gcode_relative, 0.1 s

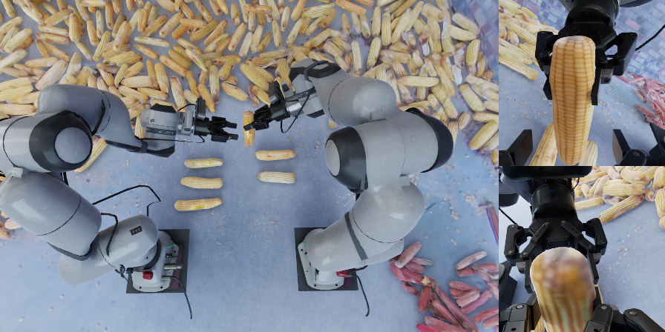R 465 -44 273, -16 88 -45, 86 -10 -50, 47. L 444 1 251, -4 -96 -27, -86 -10 50, 78. Camera -9 -48 1165, 32 0 -95, -1 -100 0

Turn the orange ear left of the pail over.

T1 G91 G1 X0.7 Y0.1 Z-0.3 A0.0 B0.0 C0.0 S6.3
T2 G91 G1 X-0.1 Y-9.4 Z-2.5 A0.0 B0.0 C0.0 S77.7
